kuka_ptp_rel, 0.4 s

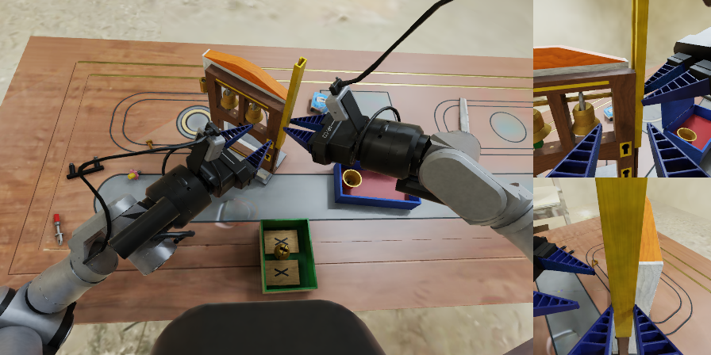R joints -59 -87 40 -112 60 -29 62, 481 -113 253, 53 77 -36, 82 -57 1, 22. L joints -36 37 -28 -128 21 37 63, 461 -50 245, 69 -73 0, -73 -69 0, 49. Camera 141 -7 723, 43 -10 -90, -5 -99 9

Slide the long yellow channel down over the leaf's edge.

R: PTP_REL {A1 5.71, A2 3.22, A3 2.32, A4 0.18, A5 1.68, A6 4.90, A7 -5.41}
R: GRIP(0.0)
L: GRIP(49.7)
